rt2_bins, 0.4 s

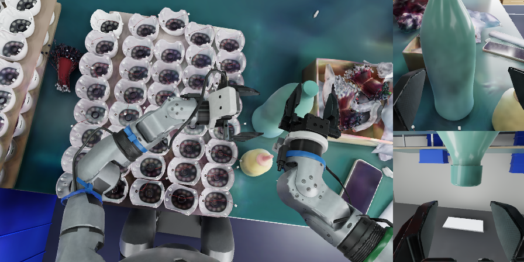R 348 -196 275, 95 -21 -21, 22 98 0, 52. L 332 -123 173, 16 -98 -12, -99 -16 -2, 81. Camera 158 14 714, 22 -3 -98, 12 -99 6

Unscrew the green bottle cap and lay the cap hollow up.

0 128 128 128 128 128 128 93 135 123 139 131 130 136 0
